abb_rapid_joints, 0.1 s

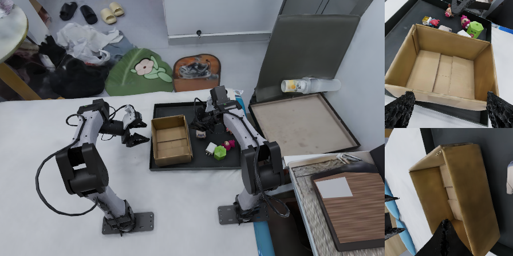R joints 11 94 71 -43 -41 39, 342 -50 145, 17 70 -69, -26 -65 -72, 2. L joints 9 102 78 -72 56 85, 320 140 158, 5 -83 -56, -96 -20 20, 78. Camera -111 -38 959, 48 -2 -88, -8 -100 -2
T_ROB_R: MoveAbsJ [10.8,94.5,70.8,-42.7,-41.2,38.9], vmax, fine, tool0;
T_ROB_R: g_MoveTo 2.1;
T_ROB_L: MoveAbsJ [9.1,102.4,78.1,-72.4,55.6,84.5], vmax, fine, tool0;
T_ROB_L: g_MoveTo 78.4;

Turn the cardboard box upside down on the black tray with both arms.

T_ROB_R: MoveAbsJ [12.4,94.9,75.1,-51.4,-31.9,29.5], vmax, fine, tool0;
T_ROB_R: g_MoveTo 2.9;
T_ROB_L: MoveAbsJ [10.8,103.9,80.7,-75.9,51.8,96.7], vmax, fine, tool0;
T_ROB_L: g_MoveTo 77.9;
